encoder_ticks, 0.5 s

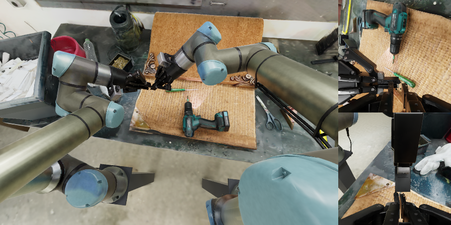R joints 105 -76 106 -114 -46 83, 422 138 200, -24 67 -71, 94 34 0, 4. L joints 74 -99 138 -161 -125 -45, 416 167 216, 24 -66 -71, -24 66 -71, 15. Camera 85 3 767, 36 9 -93, 11 -99 -6
3240,1182,3251,749,1528,2992,4,2888,926,3615,220,626,1531,15

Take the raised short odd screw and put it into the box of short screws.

3240,1182,3251,749,1528,2992,0,2879,934,3618,205,630,1523,15
